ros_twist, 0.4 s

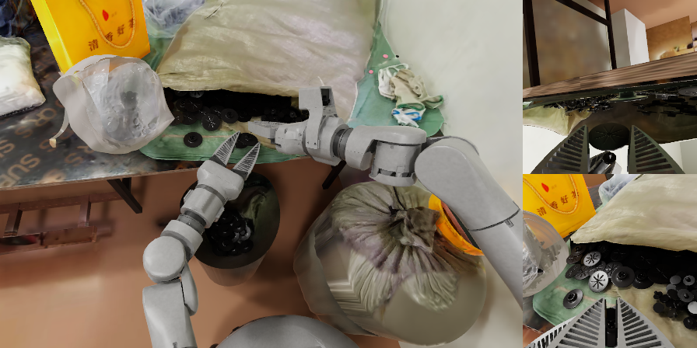R 747 81 94, 62 55 -56, 41 -83 -37, 11. L 731 101 50, 85 -51 -11, 52 85 12, 47. Camera 340 158 601, 47 -14 -87, -10 -99 10

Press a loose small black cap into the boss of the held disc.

right_twist: {linear: {x: -0.006, y: 0.003, z: -0.017}, angular: {x: 0.05, y: 0.03, z: 0.00}}
right_gripper: {position: 0.007}
left_twist: {linear: {x: 0.000, y: 0.000, z: 0.000}, angular: {x: 0.00, y: 0.00, z: 0.00}}
left_gripper: {position: 0.034}
